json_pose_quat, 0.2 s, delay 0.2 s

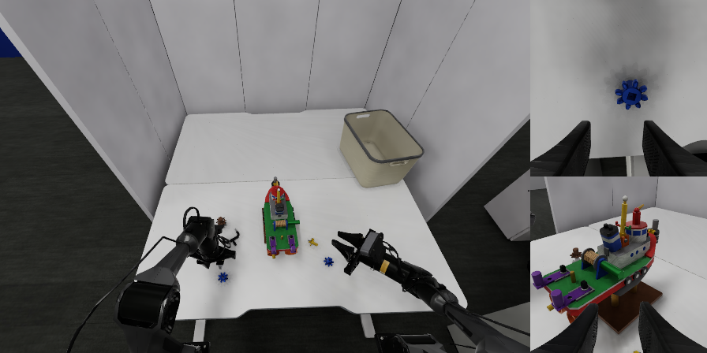R 279 -153 230, 66 72 -24, 73 -68 -2, 31. L 260 256 108, -14 0 -99, -9 -100 1, 38. Camera -45 70 929, 65 0 -76, -3 -100 -3
{"right": {"position": [0.279, -0.153, 0.230], "rotation": [0.253, -0.722, -0.311, -0.563], "gripper": 0.031}, "left": {"position": [0.260, 0.256, 0.108], "rotation": [0.002, 0.997, -0.043, -0.068], "gripper": 0.038}}

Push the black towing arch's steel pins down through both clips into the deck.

{"right": {"position": [0.274, -0.150, 0.232], "rotation": [0.256, -0.717, -0.317, -0.566], "gripper": 0.032}, "left": {"position": [0.279, 0.283, 0.085], "rotation": [-0.154, 0.921, -0.350, -0.069], "gripper": 0.039}}
